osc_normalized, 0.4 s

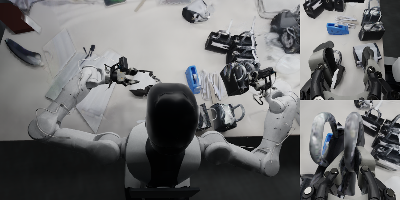R 420 -545 408, 88 32 -34, 35 -93 3, 15. L 381 126 467, 14 -93 -34, -99 -16 4, 48. Camera -45 52 1327, 32 0 -95, -1 -100 0

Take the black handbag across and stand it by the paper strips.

[-0.171, -0.554, -0.090, -0.019, -0.016, -0.246, 1.00, 0.000, 0.000, 0.000, 0.000, 0.000, 0.000, 0.20]
